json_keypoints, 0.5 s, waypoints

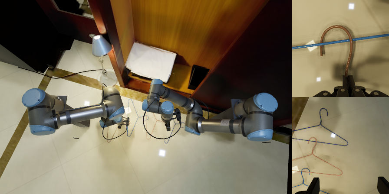R -64 -140 486, -16 -11 -98, -97 -15 18, 87. L 3 268 25, 1 2 -100, -99 11 -1, 4. Camera -280 11 1785, 31 1 -95, 2 -100 0
{"right": {"points": [-44.9, -126.5, 603.3, -12.1, -131.9, 476.2, -116.2, -148.3, 495.2]}, "left": {"points": [2.2, 265.9, 144.9, -8.5, 269.6, 24.9, 14.9, 267.1, 25.0]}}

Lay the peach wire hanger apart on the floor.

{"left": {"points": [-1.7, 268.0, 161.9, -6.8, 248.5, 43.2, 13.0, 246.5, 44.3]}}
